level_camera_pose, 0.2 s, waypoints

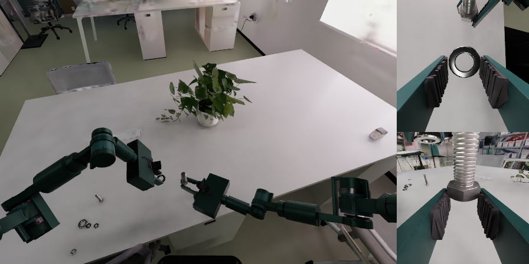R -54 738 363, -87 15 46, 47 0 88, 31. L -158 665 353, 34 94 8, 24 0 -97, 36. Base. Camera 853, 0 75 66, 100 0 0
R487684341413515546547500588031 L460666338534594508524500403036 B500500500

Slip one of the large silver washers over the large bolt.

R487684341413515546547500588000 L470657340538592507518500402030
